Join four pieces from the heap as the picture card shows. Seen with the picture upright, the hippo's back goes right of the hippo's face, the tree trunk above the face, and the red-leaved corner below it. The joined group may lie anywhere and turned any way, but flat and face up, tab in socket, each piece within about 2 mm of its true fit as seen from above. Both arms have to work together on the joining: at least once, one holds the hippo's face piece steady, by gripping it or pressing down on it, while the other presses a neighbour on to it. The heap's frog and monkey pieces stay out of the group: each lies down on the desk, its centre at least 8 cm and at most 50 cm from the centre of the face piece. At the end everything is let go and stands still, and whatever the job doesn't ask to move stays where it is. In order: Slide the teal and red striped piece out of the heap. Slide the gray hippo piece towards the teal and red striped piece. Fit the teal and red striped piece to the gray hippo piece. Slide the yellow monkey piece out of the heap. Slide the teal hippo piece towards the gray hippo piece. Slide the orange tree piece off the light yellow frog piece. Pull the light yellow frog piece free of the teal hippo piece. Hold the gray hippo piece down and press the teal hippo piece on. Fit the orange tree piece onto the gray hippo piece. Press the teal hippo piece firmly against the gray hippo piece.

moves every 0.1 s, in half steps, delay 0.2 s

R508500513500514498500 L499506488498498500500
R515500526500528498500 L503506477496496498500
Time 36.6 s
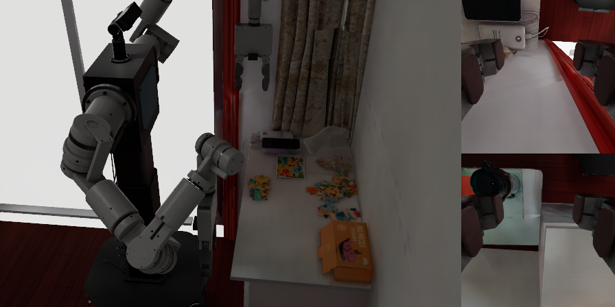C535 R482799535499600502513498599101e445740484 L526756749500600499401500510102e455630716

R526498551502548496500 L501514458492494497500
R536496568503566494500e554534568 L499520444490492497500e485488508
R547494587507580493500e563542589 L495528424486488500500e485486510
R553494606511590493500 L495534408484488498500
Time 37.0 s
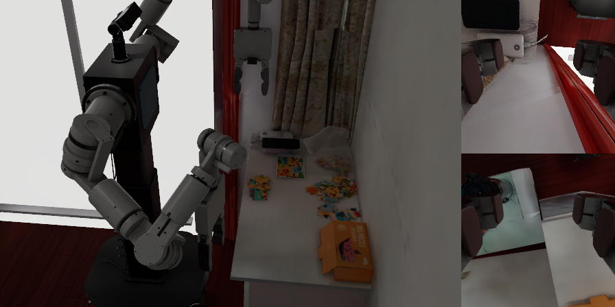C535 R485799541501600503536497593101e448741488 L525758744500600497400500509102e454631715

R555494606511594493500 L496540400484488498500
R555494604513594492500 L496542396484488500500e493490509
R551496607518594496500e541532608 L502548395484490500500e504490518
R547498607520594498500e532536615 L505550393484494500500
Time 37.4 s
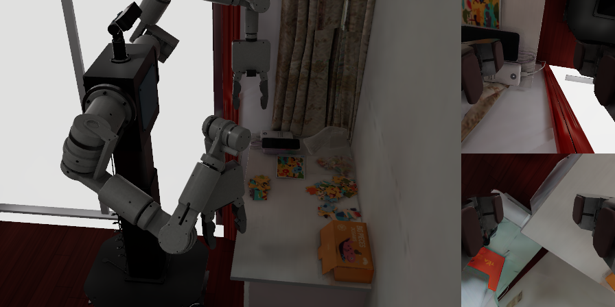C535 R498797563510599506591488540101e462748509 L523767723500599485400500499102e452630714

R543498610524592499500 L510552396488496499500
R541500608526592499500 L514556400490498499500e530512500
R539502606529592503500 L523560403492502499500e543514509
R535502609531590504500 L525560402494504501500
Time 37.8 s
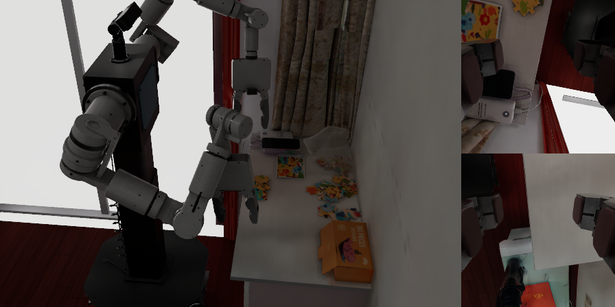C535 R508797584518598511593487466101e468754530 L523779700501597476400500496102e455631713

R531506607535590506500e486534588 L524558411494504501500
R529508607537590510500 L525554420496506498500e548530498
R527508606540588513500 L523542437e541522509
R523508608542586515500e473528562 L519532443496502498500
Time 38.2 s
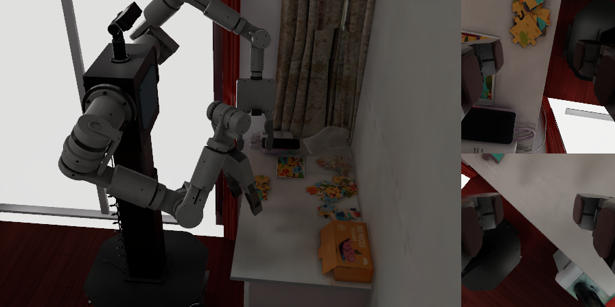C535 R516798606524595519548506412101e466761548 L527792681499596473400499499102e463637711

R523510606542586517500e470526552 L516522464
R524512600541584519500 L514514480498500500500
R519508590539570520500 L513502492e514502512
R513506579534558518500e472518538 L510498499e508494517
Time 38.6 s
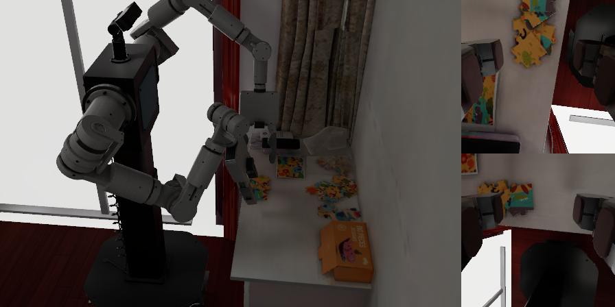C535 R523799628530590530481537409101e461767562 L529799671499596471400499502102e469641711

R510504553524540513500e489508507 L510494501
R506506530513524507500 L508494501
R504502514504512503500 L510494503
R500500504e505498491 L510496503
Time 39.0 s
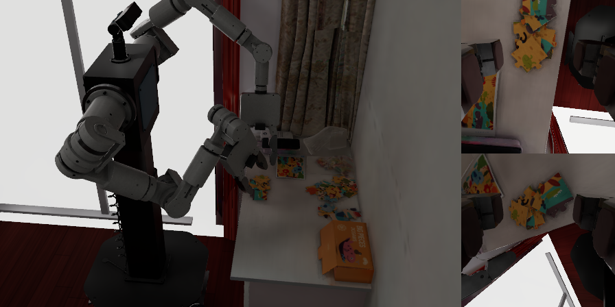C535 R526801642533587537444550434101e455770570 L529800669498596471400499502102e471642712

Re507498487 L506498501
R503500496 L504498500
hold
hold
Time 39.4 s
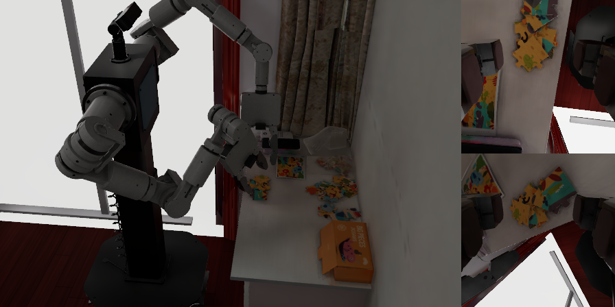C535 R525801644532587538441550436101e455770570 L530800670499596471400499502102e471642712

hold
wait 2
R504504503500500500493
R509510505500500500493
R515520508500500500489e510498467
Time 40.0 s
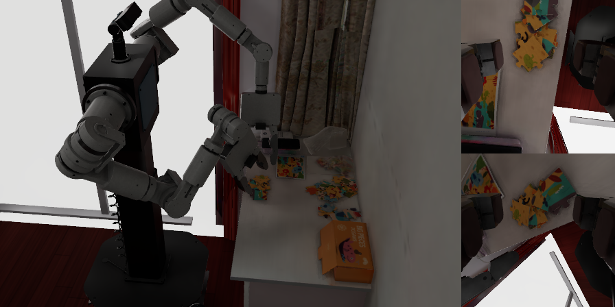C535 R526801644533587538442550436095e455770570 L530800670499596471400499502102e471642712

R520526512500500500483e513496458
R527534507498500498480
R528538513500500500483
R522534515500500502490e511494473
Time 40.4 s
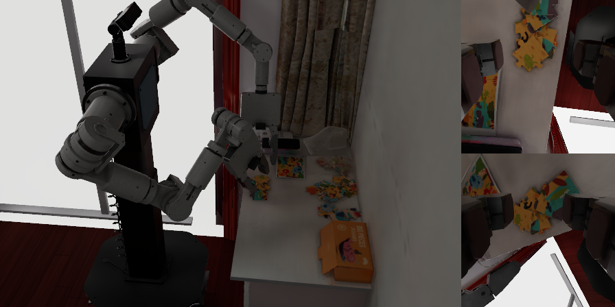C535 R530805646533586538442550436065e457770565 L530800670499596471400499502102e471642712

R520528514500500500486e518488464
R518532502498500498493 L499502490498496498500
R510536501 L500506480496494498500
R500526498500500500512e506498467 L498512464494490499500
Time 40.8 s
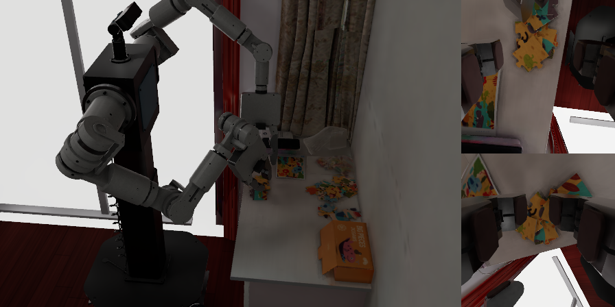C535 R535811649533586538442551436033e458769561 L530800669499595470400500501102e471642712

R493518495e511492456 L496518450492486499500
R496516484498500500505 L493522438490482499500e506502503
R492514487 L494524432488480499500e511502507
R491510475e504496453 L493520438488484499500
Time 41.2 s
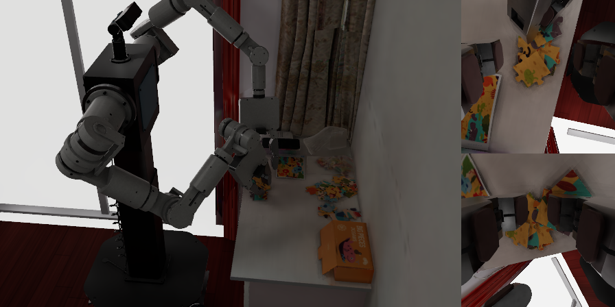C535 R534816649533586538442551436037e459769555 L531802661504594465400501492102e471642711

R491506461e505494439 L494518450490486499500
R492508432 L494514466494490501500
R489504423 L495508478496494500500
R486504417 L499504488e514498518
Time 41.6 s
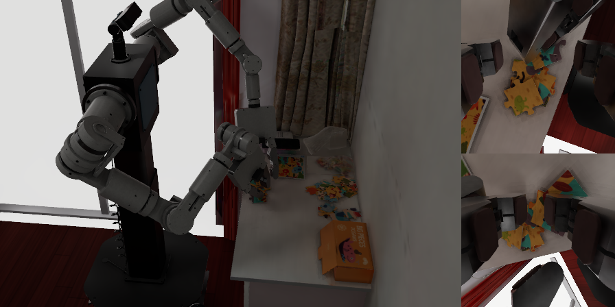C535 R533817643533586538442551436036e458769547 L530806649509591459402501480102e472642712

R486504415 L498502496e515498520
R486506419
R488504421
R491504441
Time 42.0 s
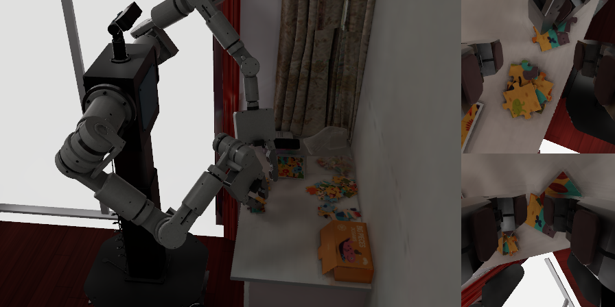C535 R530818627533586538442551436037e453772535 L530807647510590458403500478102e474643713

R493504459
R496502480
R499502494
hold
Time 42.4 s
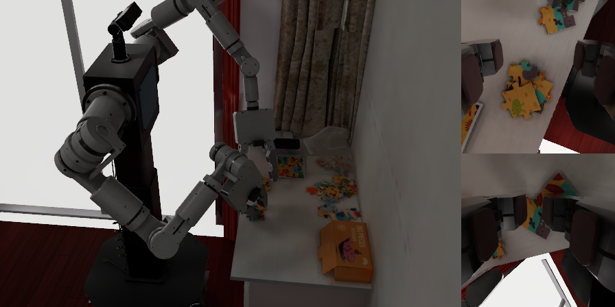C535 R528818616534586538442551437036e449773527 L530807647510590458403500478102e474643713

hold
R502496502
R507492505
R507486505
R505480505
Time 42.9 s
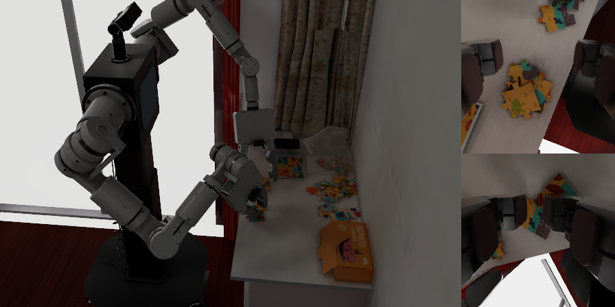C535 R528818616533586538442551436037e450773527 L529807647510590458403500478102e474643713

R496478497500502500512
R488480487500504500512
R481484480500508500517
R479486474500510500518
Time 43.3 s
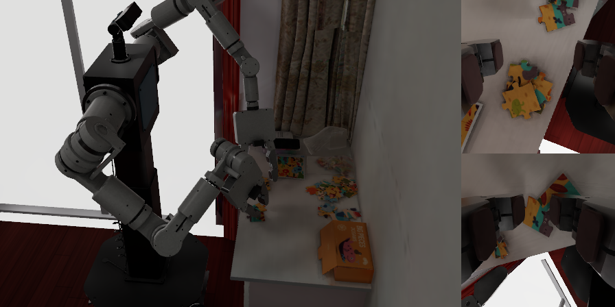C535 R528815616533587537441550436046e452771528 L529807647510590458403500478102e474643713

R472486469500510500525
R470484465500512500519
R472486469500512500520
R477488475500510498514
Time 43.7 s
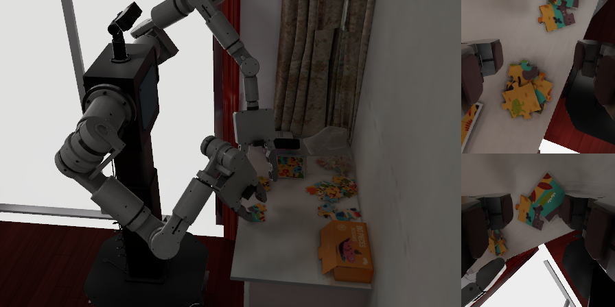C535 R523811610536587535437550441080e450772525 L529807647510590458403500478102e474643713

R484492482500506498510
R491496489500504500505
R495498495
hold
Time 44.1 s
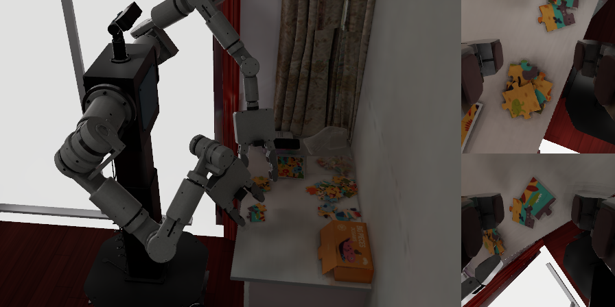C535 R518809606538586532433550445101e448773523 L529807647510590458403500478102e474643713

hold
hold
L499502494500498500493
L498504486498498500493
L495510478498498500495
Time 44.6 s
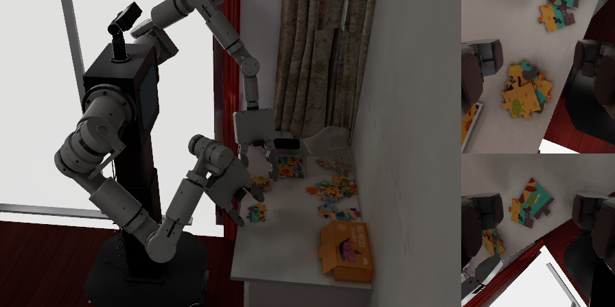C535 R518809605539587532433550445101e448773523 L530807647510590458403500478095e474643713

L494512470496498498486
L493516459494498499485e516512502
L490520453494498499480
L488520451494496499480
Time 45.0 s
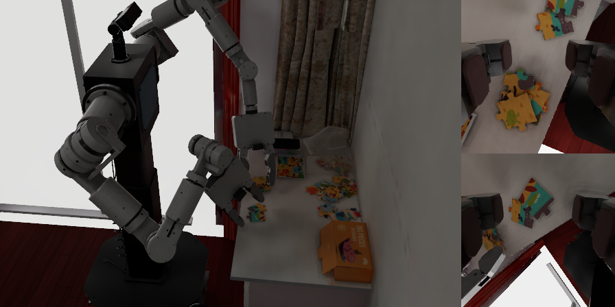C535 R518809605539587532433550445101e448773523 L529809641511589456403501476073e475644712

L488520453494496499488
L489518461494498499509e520518502
L490516467496498500487e521516504
L495516472496498500500
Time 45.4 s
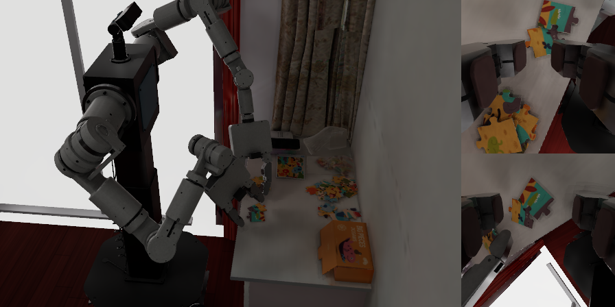C535 R518809605539587532433550446101e448773523 L527813631514587452404501473031e478648711

L495520474496500500492
L498522486498500500494
L499522492
L500516496
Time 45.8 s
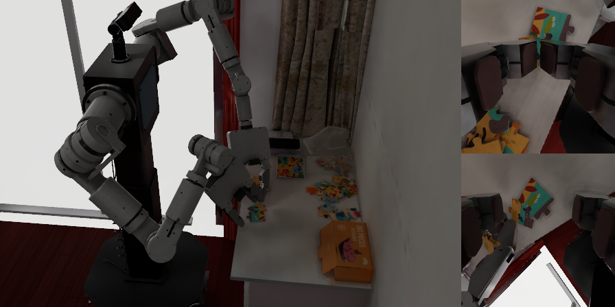C535 R518809605539587532433550445101e448773523 L526816626514585450404500473019e482652711

L498510498
L500506500
L500508500
L500508498
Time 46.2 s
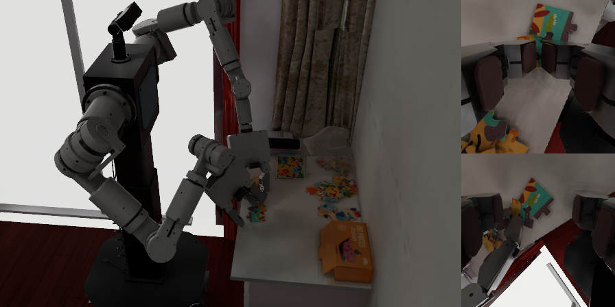C535 R518809605539587532433550445101e448773523 L526819625514585450404500473021e484654711

L500506498
hold
hold
hold
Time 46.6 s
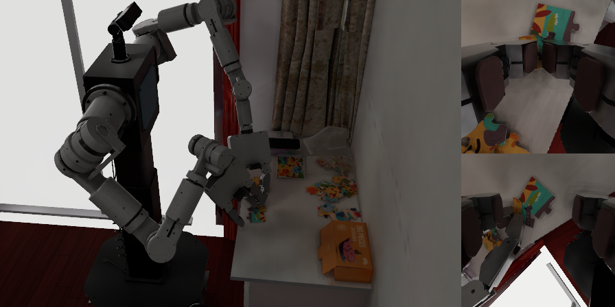C535 R518809605539587532433550445101e448773523 L527820625515585449404500472020e484655711

hold
R504502502500500500493
R509502505500500500493
R515506510500500500488
R520506514500500500483
R522508517500500500479
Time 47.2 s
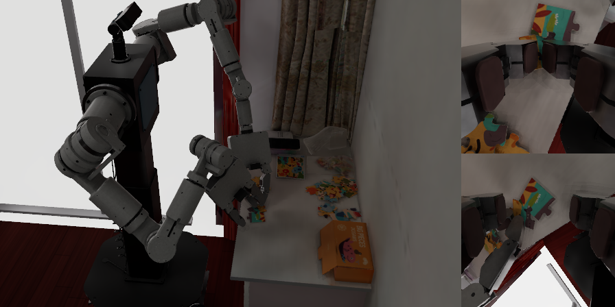C535 R519809605539587532432550446087e448773524 L527820625515585449404500473020e484655711

R526510519500498500482
R531514522500498500490
R533516526500500500484
R529522525
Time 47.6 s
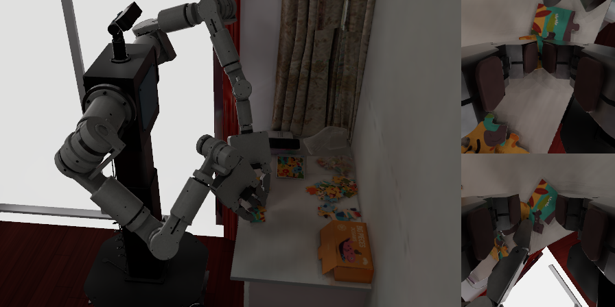C535 R525811609539587532432550446050e450772526 L527820625515585449404500473020e484655711

R522526519
R509524507
R496520498
R491516493
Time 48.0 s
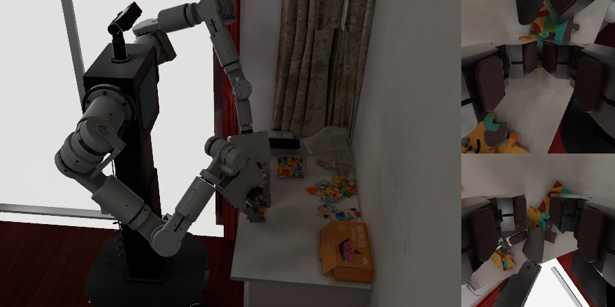C535 R530815613539586532433550446040e450773529 L527820625515585449404500473020e484655711

R491514489
R489508473
R489504457
R486504437
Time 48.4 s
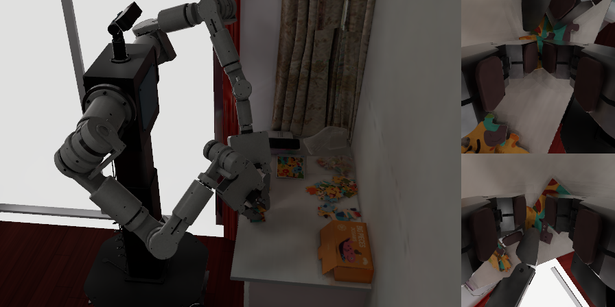C535 R529818612539586533433551446037e447774527 L527820625515585449404500473020e484655711

R485504421
R484502415
R484502413
R484504413
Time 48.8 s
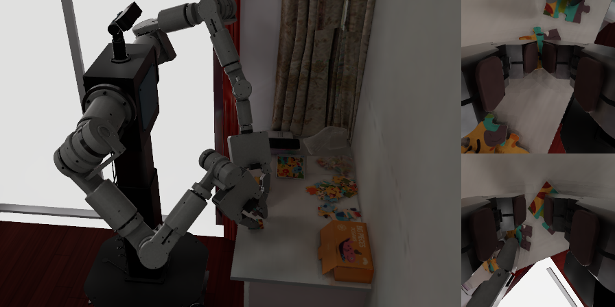C535 R526818599539586533433551446039e441775518 L527820625515585449404500473020e484655711

R484504415
R482502418
R484502419
R489502439
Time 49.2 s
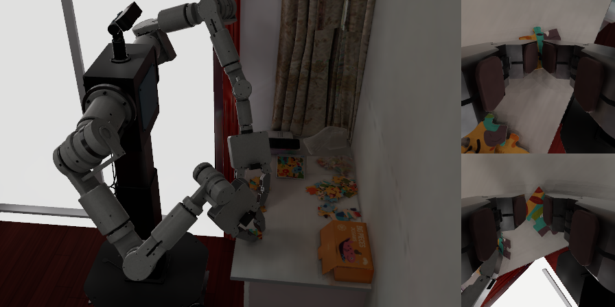C535 R522818582539586533433551446039e432775507 L527820625515585449404500473020e484655711

R491502459
R495502478
R499502492
hold
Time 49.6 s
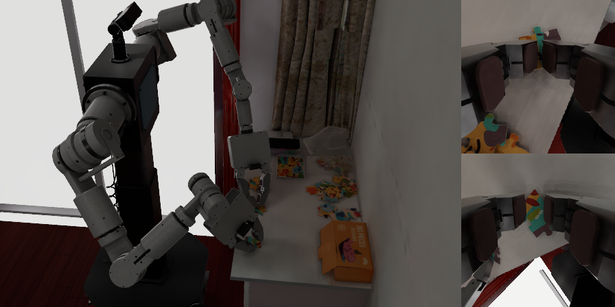C535 R520818572539586533433551446039e425774501 L527820625515585449404500473020e484655711

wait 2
R502496504 L500496502
R507492505 L500492502
R507486505 L498488502
R506480503 L500482504
